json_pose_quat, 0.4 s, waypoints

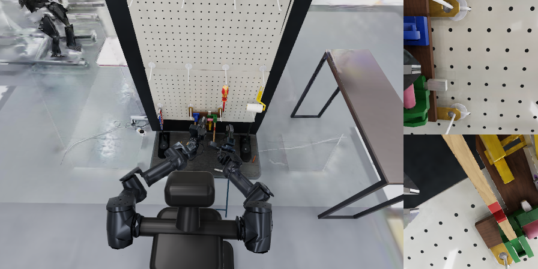R 655 -201 249, 96 -14 24, -27 -46 85, 18. L 634 -38 346, 96 -29 2, -29 -96 3, 0. Camera -149 -43 1369, 55 1 -83, 3 -100 1
{"right": {"position": [0.655, -0.201, 0.249], "rotation": [0.443, 0.555, 0.274, 0.649], "gripper": 0.018}, "left": {"position": [0.634, -0.038, 0.346], "rotation": [0.113, 0.693, -0.091, 0.707], "gripper": 0.000}}

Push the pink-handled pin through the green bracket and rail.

{"right": {"position": [0.655, -0.200, 0.248], "rotation": [0.443, 0.556, 0.269, 0.650], "gripper": 0.019}, "left": {"position": [0.635, -0.041, 0.345], "rotation": [0.113, 0.692, -0.093, 0.707]}}
